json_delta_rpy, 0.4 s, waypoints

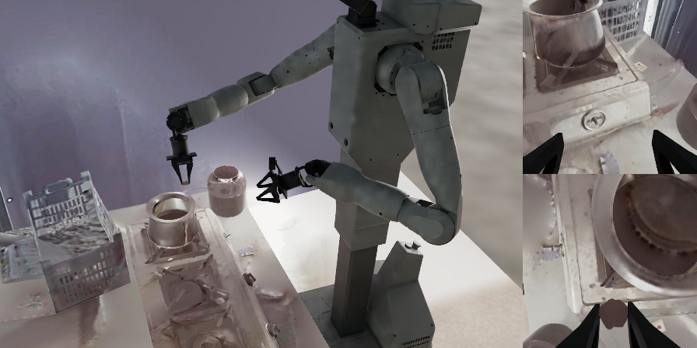R 671 -82 322, 1 41 -91, 100 -9 -3, 22. L 429 15 286, 85 -31 -42, -34 -94 0, 69. Base. Head 0 54. Camera 896 1449 1393, -26 -78 -56, -95 31 0

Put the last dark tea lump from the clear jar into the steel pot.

{"right": {"position": {"x": 68.4, "y": 67.6, "z": -7.1}, "rotation": {"roll": -0.3, "pitch": 0.8, "yaw": 0.5}, "grip": 0.20}, "left": {"position": {"x": -0.1, "y": 0.0, "z": 0.0}, "rotation": {"roll": 0.0, "pitch": -0.1, "yaw": 0.0}, "grip": 0.76}, "head": {"pan": 0.0, "tilt": -0.1}}
